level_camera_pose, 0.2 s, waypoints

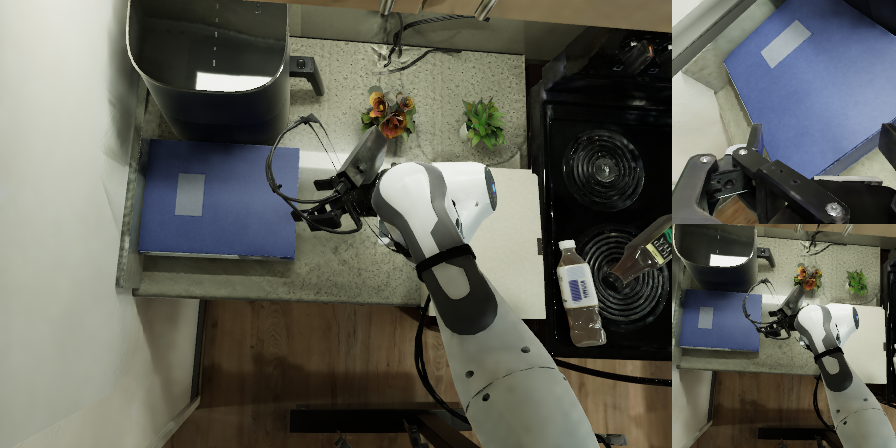R 13 881 177, -80 60 6, 44 52 73, 88. Camera 1050, 8 99 15, 100 -8 0
R503720294420560506544552573088

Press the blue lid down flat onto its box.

R503721295420560506544552573088
